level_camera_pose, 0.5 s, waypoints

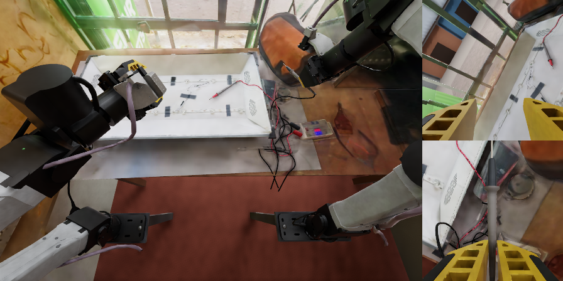R 279 384 346, -18 96 20, 89 7 45, 7. L -141 298 273, 46 25 85, 50 72 -48, 43. Camera 561, 0 93 38, 100 0 0
R570596336482596520589507545007 L465574318546525585550572452043

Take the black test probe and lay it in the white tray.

R540592334466594508560515579000 L490586322579515560501596473042
